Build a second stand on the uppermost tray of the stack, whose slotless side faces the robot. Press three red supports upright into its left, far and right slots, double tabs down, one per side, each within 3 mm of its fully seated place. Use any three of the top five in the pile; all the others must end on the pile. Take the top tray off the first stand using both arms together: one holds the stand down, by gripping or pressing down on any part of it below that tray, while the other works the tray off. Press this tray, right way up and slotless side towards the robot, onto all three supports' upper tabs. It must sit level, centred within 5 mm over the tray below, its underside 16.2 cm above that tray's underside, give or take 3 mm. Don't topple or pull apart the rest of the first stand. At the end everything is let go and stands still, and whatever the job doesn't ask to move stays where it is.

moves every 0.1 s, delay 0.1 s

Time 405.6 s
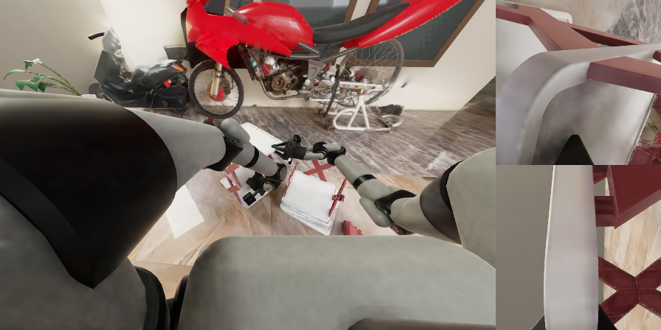C545 R527603378406503534503600498014e589579287 L499645361439557555446419524000e486544304

R499484499 L500507497
R500491500 L500507497
R501497500 L501507497
L501507497
L500507497
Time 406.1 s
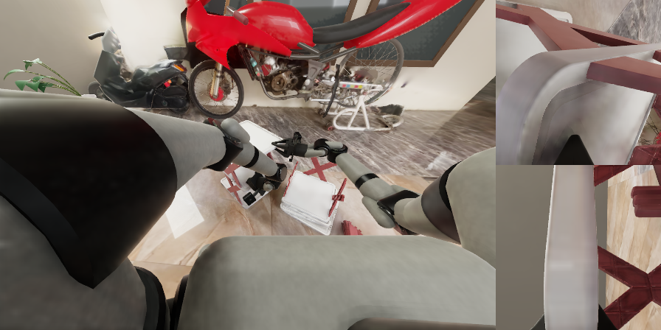C545 R527600377406503533502600498014e590579286 L500645361439557555446419524000e486544304

L500507497
L500507497
L501507497
L501507496
L500507496
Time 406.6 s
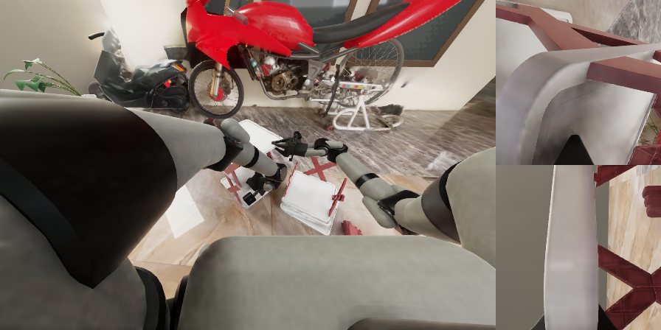C545 R527599377406502534502600498014e591579285 L500645361439557555446419524000e486543304

L501507497
L501507497
L501507496
R513495506500505500490 L501497496
R525488512500510501490 L503488495
R526490512501510501490 L503485496
R530496511500511500490 L506483498
R533500509499513500490 L510484493
R533501509500513499490e505514483 L514487491
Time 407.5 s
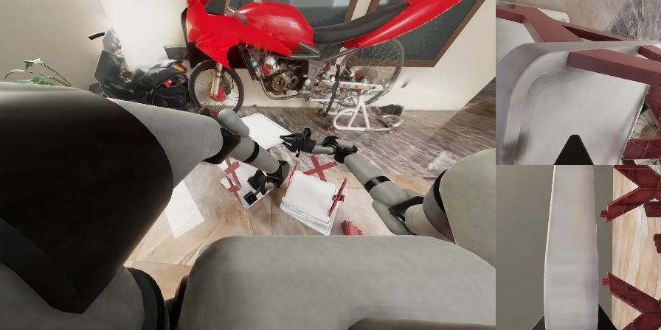C545 R539594383413501550500600499014e595580280 L502639357439558554446420526000e485539305

R535503505500514499490e504518478 L520488488
R533503501500515500490 L526488483
R524505497499511501490 L526492483
R528507495499512500490 L528492482
R531505492500515499490 L527490481
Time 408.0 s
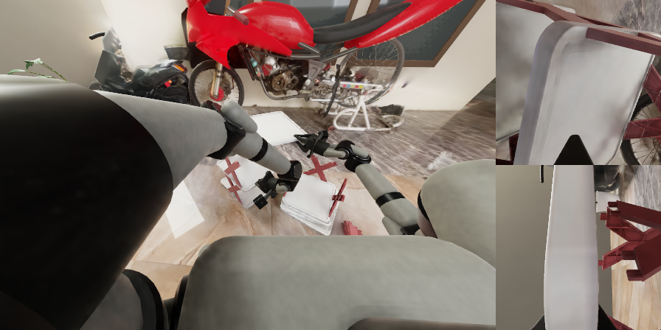C545 R554594384428501569500600498014e598587269 L511635350439558554446420525000e488536304

R527504492500513499490e498519473 L526491483e521489495
R525510485499512500490e494522469 L517496491e519489494
R526510480500515501490 L507498500
R520509484500512500490 L500498504
R518512481499511500490 L498499503
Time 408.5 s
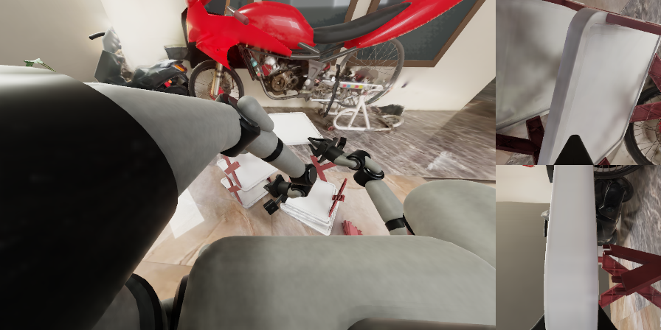C545 R568596377447501585500600499014e597595253 L519633345440558555446420526000e494533303

R521509476500513500490 L500500502
R521507476500513499490 Le507495497
R518515473498512499490 Le507495497
R517512470499512500490 L502498503
R519511468500513500490e473515461 L504498502
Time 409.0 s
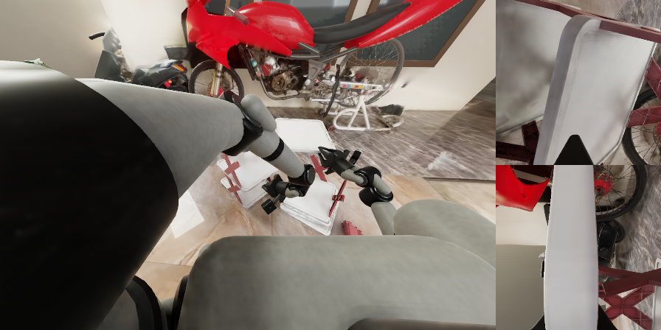C545 R577598365466501594500600499014e591601236 L517633345439558554447419526000e495532302

R516514467500512500490e470513461 L503499501
R515513466500512500490 L503500501
R514512465499512500490 L503500501
R509507478500508500490 L503500501
R509508479501507499490 L503500501
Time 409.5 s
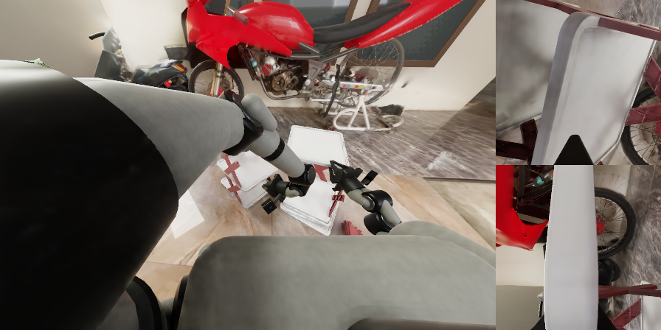C545 R583604349483503599499600497014e579605218 L517633345439558554447419525000e495532302

R511506473502509499490 L503500501
R512510466502510499490e461502470 L502499501
R510521469501508500490e459502475
R509524473502508500490
R506518483501505499490
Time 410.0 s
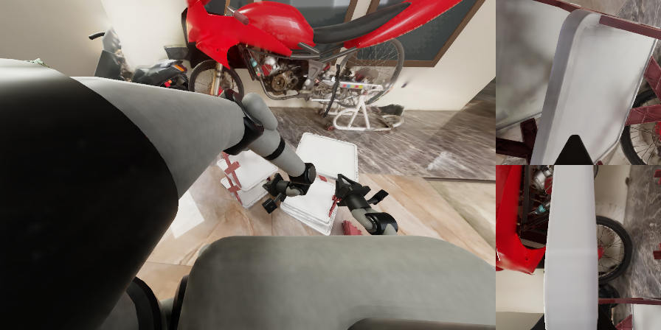C545 R588609336497500600500600500014e566605208 L518632346439558554445420525000e495532302

R504523491
R502527497e484505504
R501529497e481507506
R501514499
R501508502
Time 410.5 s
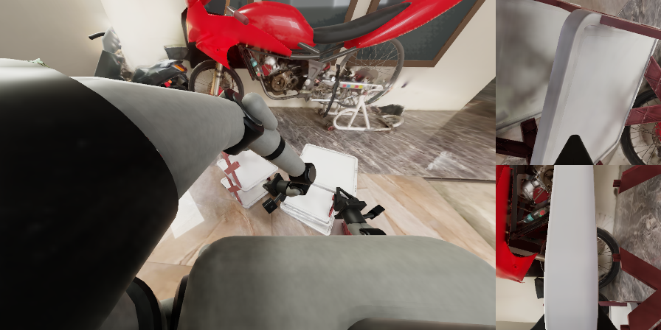C545 R589621332500502600500600498014e559605205 L518632346439558554445420525000e495531302

R499510503
R499515501e488505507
R499512500e486506508
R501507502
R502506502
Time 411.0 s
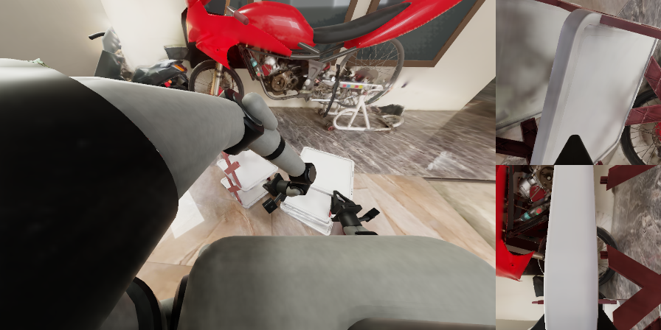C545 R589626333499501600500600499014e556606208 L518632346439558554445420525000e495531302

R500507502
R500508501e491504506
R499507501e489504507
R500503501
R502501501
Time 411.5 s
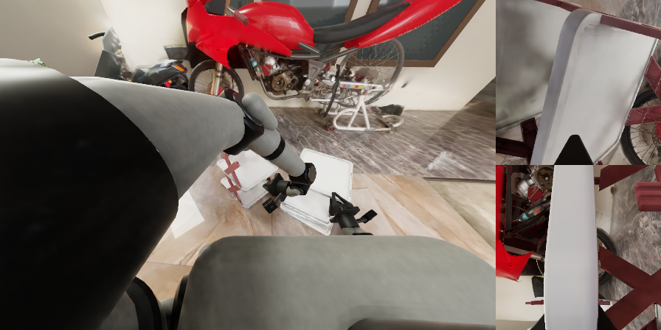C545 R588629333499501600500600499014e554607209 L518632346439558554445420525000e495531302

hold
hold
hold
hold
hold
hold
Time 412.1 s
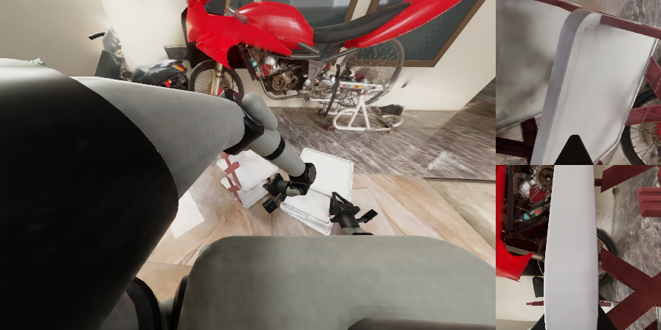C545 R589628333499500600500600500014e554607210 L518632346439559554445420525000e495531302

hold
R499503501500501500490
R497506502
R496507502499501501490
R496507502e489503506
R498505502e490503506
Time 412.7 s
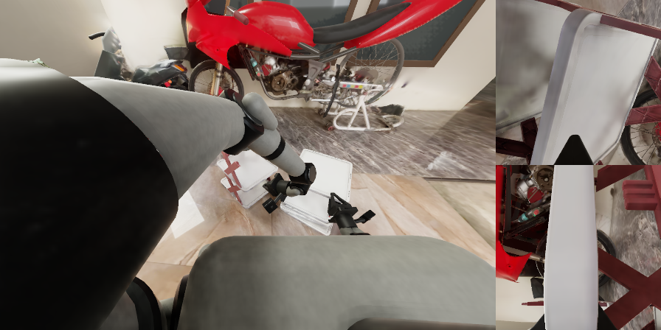C545 R588630333500500600501600500014e552607210 L518632346439559554445420525000e495531302

R499503501
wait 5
R500502500
hold
hold
hold
hold
R499505500
R498510500
R499511499
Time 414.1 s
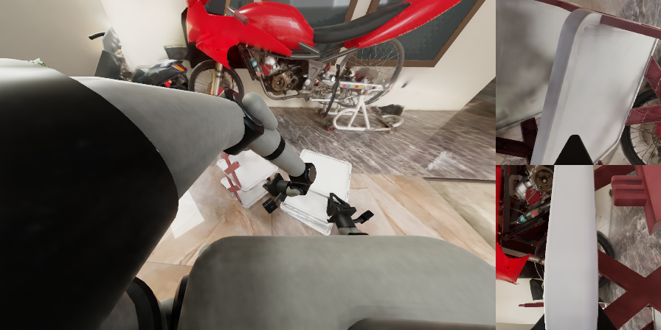C545 R587632333500501600500600499014e550608212 L518632346439559554445420525000e495531302

R499509500e493502505
R500510500e492503506
R500512499
R502513497
R501514496
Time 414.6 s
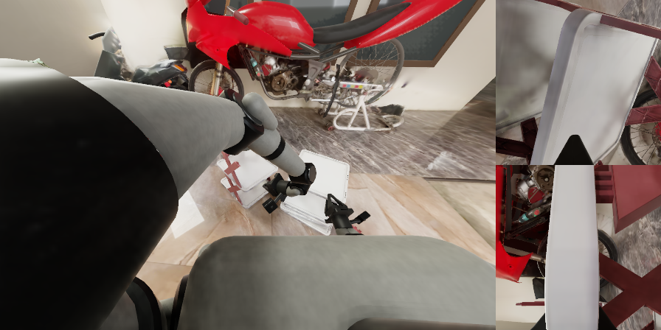C545 R587634334500498600499600502014e549609214 L518632346439559554445420525000e495531302

R501514496
R501512496e494501502
R500510496e493501502
R500510496497501501490
R500510496
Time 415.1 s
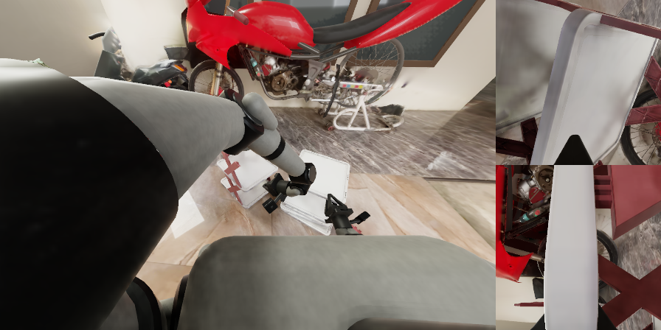C545 R587635335500498600500600502014e548609215 L518632346439559554445420525000e495531302

R500511496
R499511496
R499510496
R499511496
R499511496
R499503494
R499497493
R500502493
R501506496
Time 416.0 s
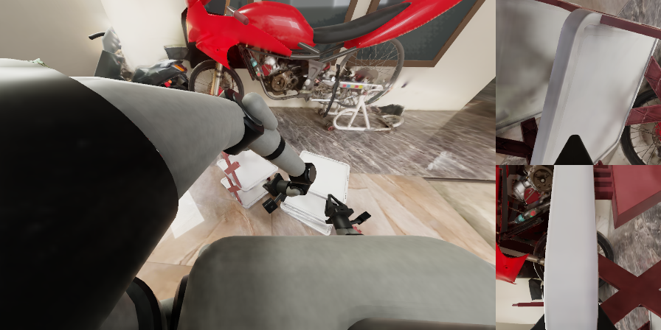C545 R587634334500500600500600500014e546609215 L518632346439559554445420525000e495531302

R500509497e492502505
R500511497e490502506
R500513497
R500512496
R500510495
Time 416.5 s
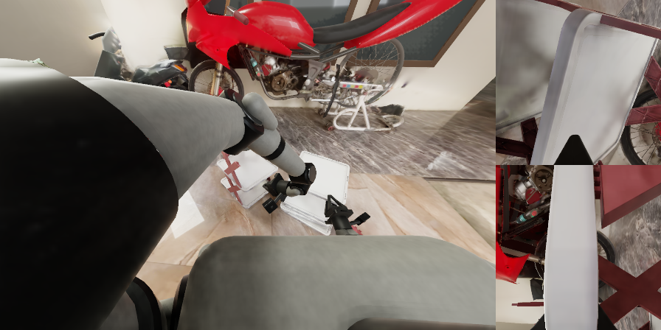C545 R587636334500500600500600500014e545609216 L518632346439559554445420525000e495531302

R500508496
R500507496
R500507496
R500508496
R500507496
R500507496
R500507496
R500507496
R500507496
R500508496498500501490
R500509496497500502490
R500508496497500502490
R500508497497500501490
R500508497
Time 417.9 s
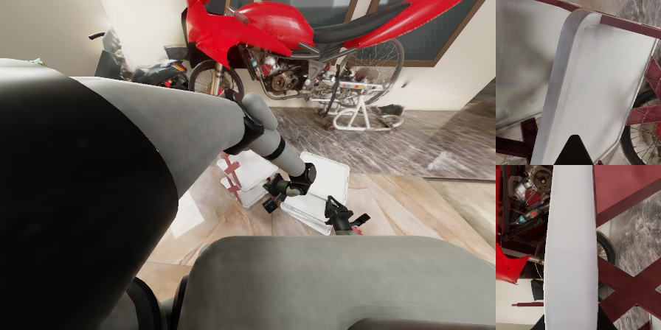C545 R587636333500500600499600500014e545609216 L518632346439559554445420525000e495531302

R500508497
R499508497
R499508497
R499508497
R500508497
R500506498497500501532
R500504498498500501532
R500501499499500500526
R501494502501500500507
R501493503e503501499 Le500501500
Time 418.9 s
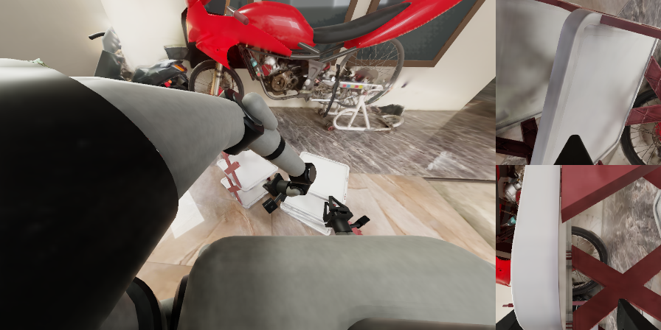C545 R587639332501504600498600496044e544609215 L518632346439559554445420525000e495531302

R500492496
R500491491
R500493493e502498490 Le500501500
R500493494
R500492498
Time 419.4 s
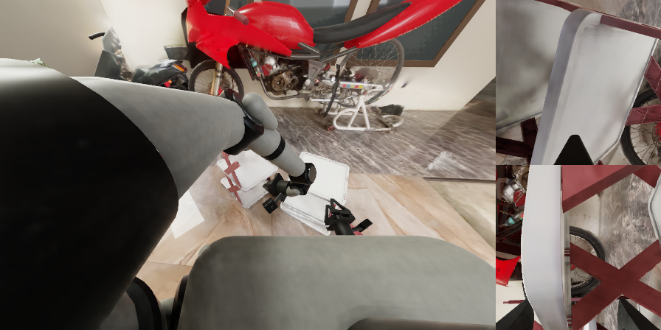C545 R587638328501505600498600495044e544608212 L518632346439559554445420525000e495531302

R500493501e501500498 Le500501500
R500492500e499500499
R500492497
R500491495
R500491495
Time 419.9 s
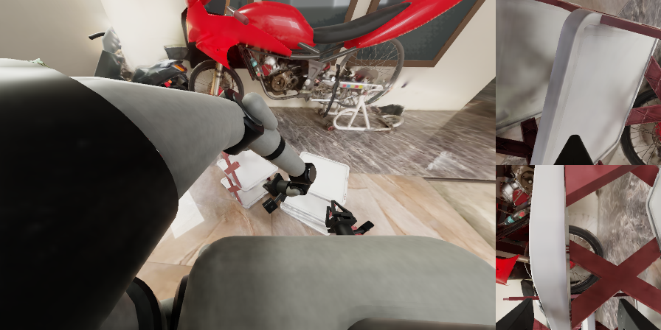C545 R587638326501506600498600494044e544607210 L518632346439559554445420525000e495531302

R500491498503500500500e504499493 Le500501500
R500492498503500500500
R499492498503500500500
R498491500503500500500
R499491503503500500500
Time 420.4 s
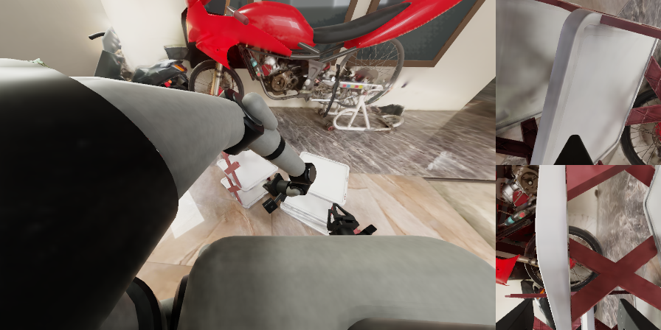C545 R587638323501506600498600494044e544606207 L518632346439559554445420525000e495531302

R500492504503499500500
R500492504503499500500
R499493504503500500500
R500493504503500500500
R500493504503500500500
R500492504503500500500
R500492504503500500500
R500493504503500500500
R499493504503499500500
R500493504503500500500
R500492505503500500500
R500493504503500500500
R500493504
R500493504503500500500
R500493504503499500500
R500493504503499500500
R500492504503500500500
R500493504
R500493504
R499493504
R499493504503500500500
R500493504
R500493504
R500493504
R500493504
R500493504
R500493504
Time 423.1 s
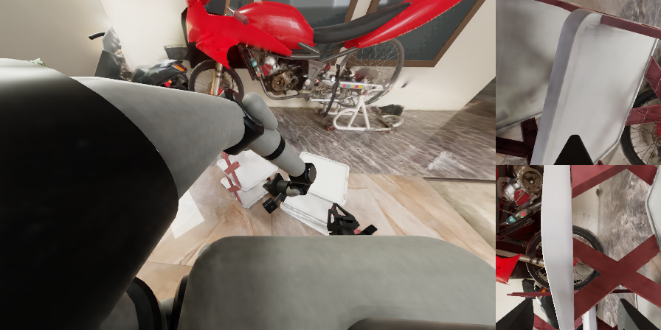C545 R587637323501505600498600495044e544605207 L518632346439559554445420525000e495531302

R500495503
R499496503
R499498502
hold
hold
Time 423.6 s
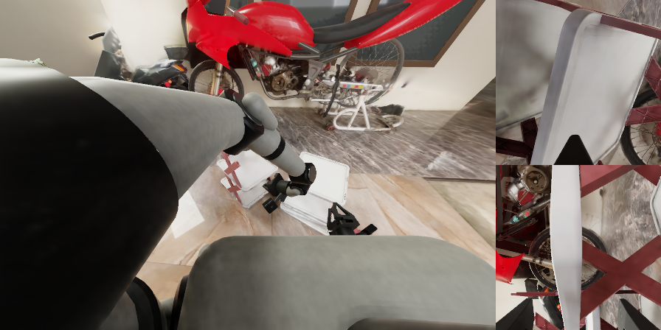C545 R587636323501504600498600496044e544605207 L518632346439559554445420525000e495531302

hold
hold
hold
hold
hold
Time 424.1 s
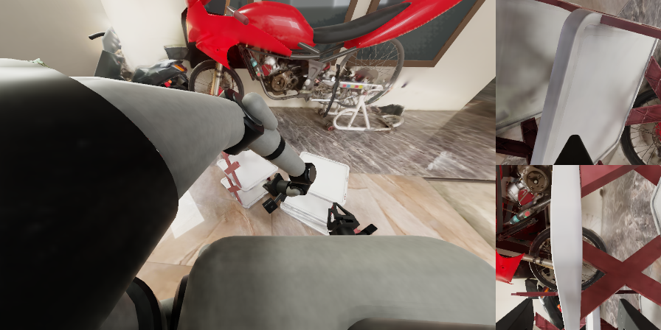C545 R587636323501504600498600496044e544605207 L518632346439559554445420525000e495531302

done
